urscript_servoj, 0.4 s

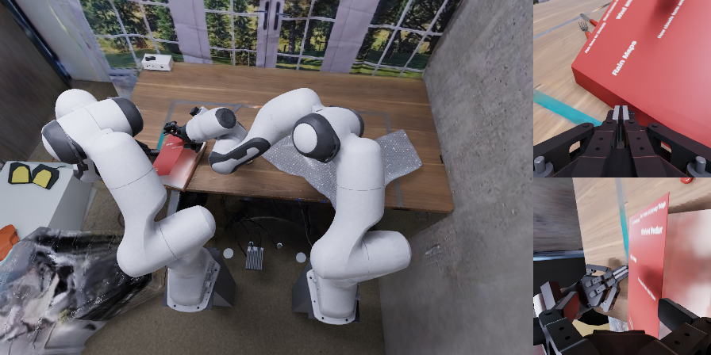R joints 11 46 40 -107 -46 184 48, 436 377 155, 17 71 -68, -16 -67 -73, 85. L joints 34 41 17 -111 -64 99 112, 450 504 30, 39 -77 -50, -89 -45 0, 2. Camera -197 -14 1095, 47 3 -88, 7 -100 1
servoj([0.1977, 0.8086, 0.6948, -1.8752, -0.8080, 3.2168, 0.8313]) # right
rq_move(0) # right
servoj([0.6017, 0.7182, 0.2903, -1.9458, -1.1200, 1.7243, 1.9473]) # left
rq_move(249) # left

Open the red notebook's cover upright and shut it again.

servoj([0.2088, 0.8569, 0.7888, -1.7347, -0.7713, 3.0744, 0.7918]) # right
servoj([0.5957, 0.7118, 0.2900, -1.9616, -1.1197, 1.7308, 1.9526]) # left
rq_move(251) # left
